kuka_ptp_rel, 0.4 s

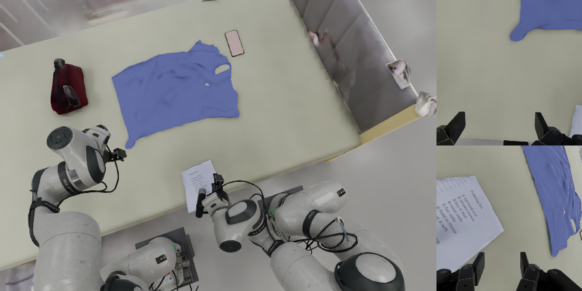R joints 9 -39 77 -174 -26 163 41, 219 -31 135, 71 -8 -70, 63 -38 68, 51. L joints 6 -22 -1 -150 1 128 2, 400 343 249, 2 2 -100, 4 -100 -2, 89. Camera 76 3 1226, 25 -9 -96, -32 -95 0

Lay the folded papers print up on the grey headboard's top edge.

R: PTP_REL {A1 -0.05, A2 -2.68, A3 21.66, A4 6.71, A5 0.54, A6 -12.23, A7 9.65}
R: GRIP(50.0)
L: PTP_REL {A1 0.11, A2 -0.10, A3 -0.13, A4 -0.05, A5 -0.12, A6 -0.17, A7 0.31}
